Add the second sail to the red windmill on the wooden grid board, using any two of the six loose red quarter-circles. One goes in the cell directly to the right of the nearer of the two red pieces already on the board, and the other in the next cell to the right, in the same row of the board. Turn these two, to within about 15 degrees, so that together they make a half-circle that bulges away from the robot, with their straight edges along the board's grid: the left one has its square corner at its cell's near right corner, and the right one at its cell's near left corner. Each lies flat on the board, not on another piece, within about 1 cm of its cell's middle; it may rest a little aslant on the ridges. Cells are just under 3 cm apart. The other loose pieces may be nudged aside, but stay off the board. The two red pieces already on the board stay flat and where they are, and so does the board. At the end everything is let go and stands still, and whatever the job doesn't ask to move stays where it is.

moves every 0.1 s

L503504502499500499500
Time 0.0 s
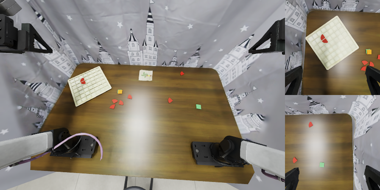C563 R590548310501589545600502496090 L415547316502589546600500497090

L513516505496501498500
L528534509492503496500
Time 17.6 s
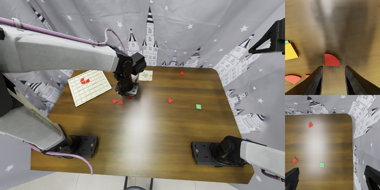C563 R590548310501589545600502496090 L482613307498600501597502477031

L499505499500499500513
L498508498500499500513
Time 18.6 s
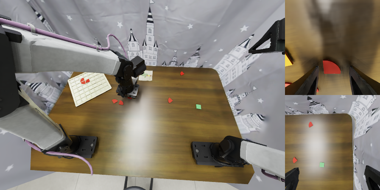C563 R590548310501589545600502496090 L482617308499600501597502477043

L496506497
L496506496
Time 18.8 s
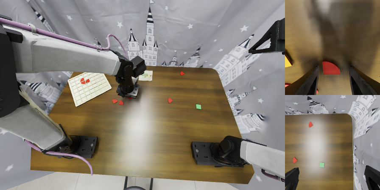C563 R590548310501589545600502496090 L482617308499600502597502477043

L495506496
L496505496
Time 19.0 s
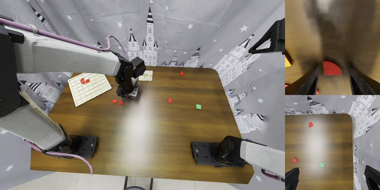C563 R590548310501589545600502496090 L482618307498600501597502477043

L498503497
L498503497
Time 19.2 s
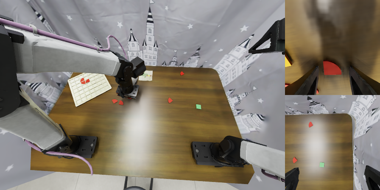C563 R590548310501589545600502496090 L482618307498600501597502477043

L498502497499499500472
L498501497499499500472
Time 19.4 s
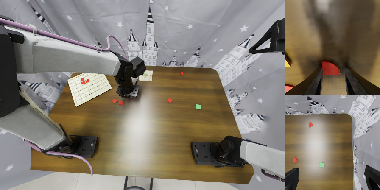C563 R590548310501589545600502496090 L482618307499600501597501477027

L497501496499499501485
L497501497499499501493
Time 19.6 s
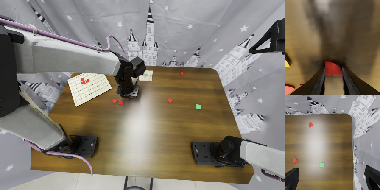C563 R590548310501589545600502496090 L482618307499600501597501478023

L496491497499499501493
L496480497499499501493
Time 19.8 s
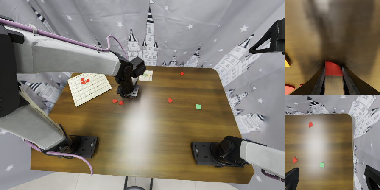C563 R590548310501589545600502496090 L482618307499600501598501478023

L491474499499496501490
L487469504500493501490
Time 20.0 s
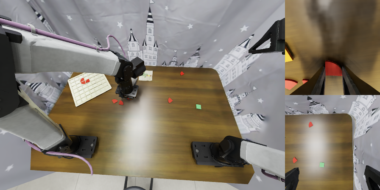C563 R590548310501589545600502496090 L480617306497600499598503479023

L481468512501490499490
L474469519502488498504
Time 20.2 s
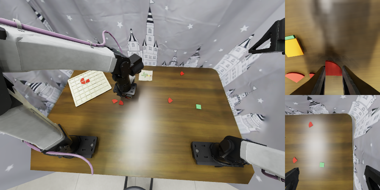C563 R590548310501589545600502496090 L478614307497600498599503484023

L468474521502487499500
L468477520502488499490
